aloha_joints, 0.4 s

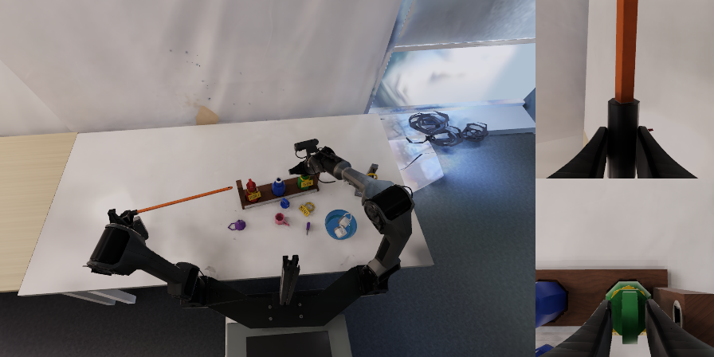R joints 28 103 -71 -9 38 21, 391 -124 131, 42 9 -90, 21 -98 0, 24. L joints 75 103 -34 86 -60 56, 250 536 119, 90 8 -43, -43 -10 -90, 20. Camera -183 39 1031, 52 -1 -86, -6 -100 -3
[1.304, 1.803, -0.591, 1.500, -1.040, 0.982, 0.21, 0.487, 1.792, -1.237, -0.155, 0.669, 0.360, 0.24]

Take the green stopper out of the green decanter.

[1.304, 1.803, -0.591, 1.500, -1.040, 0.982, 0.00, 0.489, 1.806, -1.243, -0.159, 0.677, 0.363, 0.07]
